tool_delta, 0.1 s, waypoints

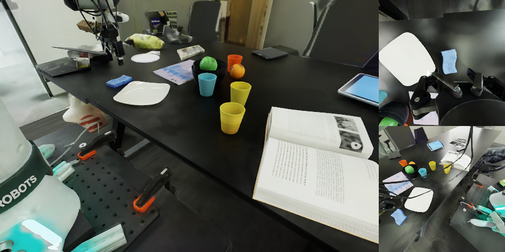R -342 294 896, 0 100 -1, -73 0 68, 89. Camera 395, 0 59 81, 100 0 0

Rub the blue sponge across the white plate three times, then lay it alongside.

R498502502500500499500
